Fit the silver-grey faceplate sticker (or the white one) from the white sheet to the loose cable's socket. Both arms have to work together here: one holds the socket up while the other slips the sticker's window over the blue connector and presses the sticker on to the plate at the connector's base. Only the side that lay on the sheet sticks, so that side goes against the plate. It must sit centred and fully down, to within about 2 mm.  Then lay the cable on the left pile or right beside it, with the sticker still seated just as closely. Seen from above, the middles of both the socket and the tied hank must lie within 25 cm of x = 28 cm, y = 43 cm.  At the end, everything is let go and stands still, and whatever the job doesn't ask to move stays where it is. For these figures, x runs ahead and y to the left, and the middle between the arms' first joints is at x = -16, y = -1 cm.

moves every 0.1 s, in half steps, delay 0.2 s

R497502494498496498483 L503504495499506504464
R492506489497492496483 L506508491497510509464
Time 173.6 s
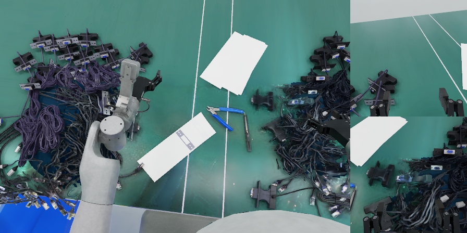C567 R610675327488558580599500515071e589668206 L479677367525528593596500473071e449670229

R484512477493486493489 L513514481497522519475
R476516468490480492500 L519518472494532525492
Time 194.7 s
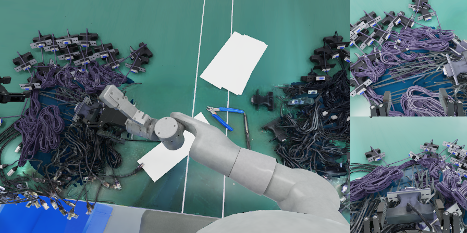C567 R443672328412528538540501592071e573646266 L396652337538574556582500443070e389589225

R568418482
R566412482
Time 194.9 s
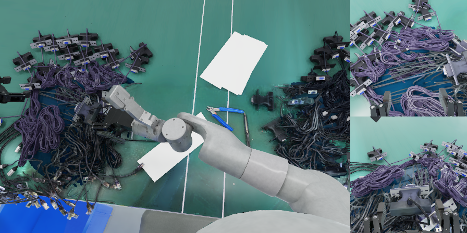C567 R447668326412528538540501592071e578646266 L396652337538574556582500443070e389589225

R564414483
R549436487
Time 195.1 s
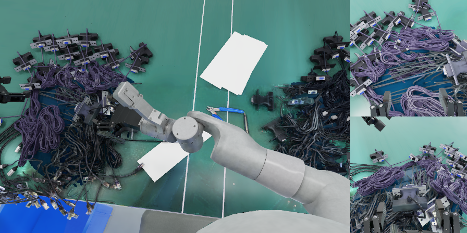C567 R453660323412528538540501592071e585645266 L396652337538574556582500443070e389589225

R533454494e525502490
R518480497e508506490
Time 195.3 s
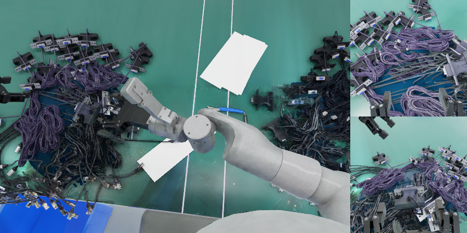C567 R459651321412528538540501592071e591644265 L396652337538574556582500443070e389589225

R506492499
hold
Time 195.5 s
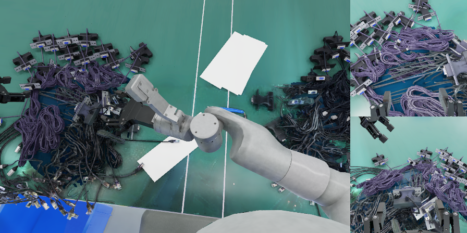C567 R461649321412528539541500591071e593644265 L396652337538574556582500443070e389589225

hold
hold
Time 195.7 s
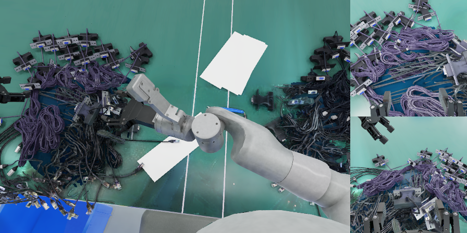C567 R461648321412528539541500591071e593644264 L396652337538574556582500443070e389589225

hold
hold
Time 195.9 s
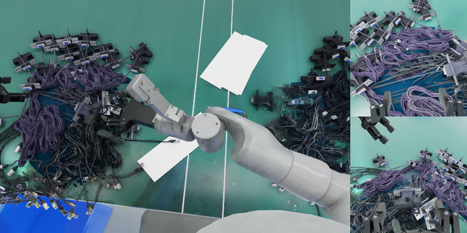C567 R461648321412528539541500591071e593644264 L396652337538574556582500443070e389589225

hold
hold
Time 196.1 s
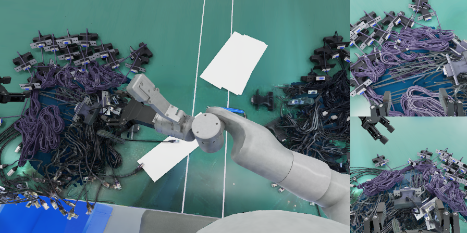C567 R462648321412528539540500591071e593644264 L396652337538574556582500443070e389589225

hold
hold
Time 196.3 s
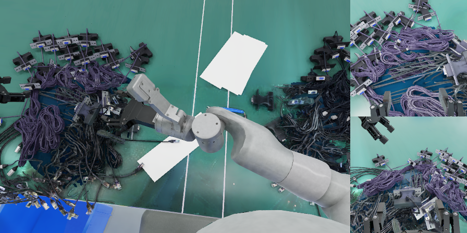C567 R462648321412528539540500591071e593644264 L396652337538574556582500443070e389589225

hold
hold
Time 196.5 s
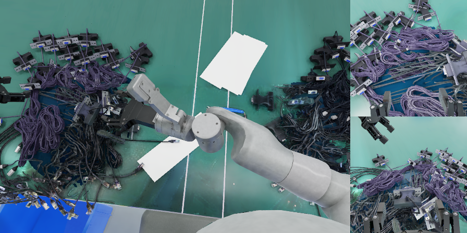C567 R462648321412528539540500591071e593644264 L396652337538574556582500443070e389589225

hold
hold
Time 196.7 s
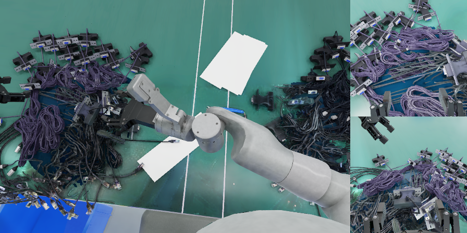C567 R462648321412528539540500591071e593644264 L396652337538574556582500443070e389589225

done
